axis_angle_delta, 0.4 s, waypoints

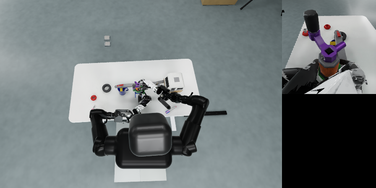R 442 37 197, -5 87 -50, 100 5 0, 39, tips -17 115 200, -17 170 214, -29 117 165, -49 121 160, -70 124 156. L 416 -9 135, 100 8 0, 6 -80 -60, 18, tips 20 110 206, 22 160 209, 30 114 158, 51 119 153, 72 125 149. Camera 2 26 1207, 35 -1 -94, 0 -100 1

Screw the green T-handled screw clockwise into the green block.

right position: 0.0 0.0 0.0; rotation: 0.15 -0.59 -0.79 0.1; gripper: 0.0; thumb: 0.0 0.0 0.0; index: 0.0 0.0 0.0
left position: 0.1 0.0 0.2; rotation: 1.00 0.07 0.01 17.6; gripper: 0.0; thumb: -0.3 0.0 0.0; index: 0.0 0.1 0.0; middle: 0.0 0.0 0.0
